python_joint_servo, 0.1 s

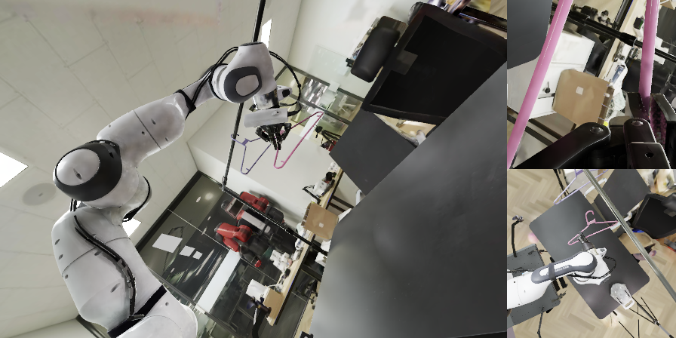R joints -27 19 5 -92 57 89 -43, 634 -20 484, 13 86 -49, -23 50 83, 6. Camera 24 -481 378, 68 71 19, 47 -23 -85
arm.servo_j([-0.469, 0.325, 0.079, -1.614, 0.997, 1.560, -0.755])
arm.gripper.move(0.006)

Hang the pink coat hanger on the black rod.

arm.servo_j([-0.495, 0.333, 0.127, -1.546, 1.170, 1.421, -0.708])
arm.gripper.move(0.000)
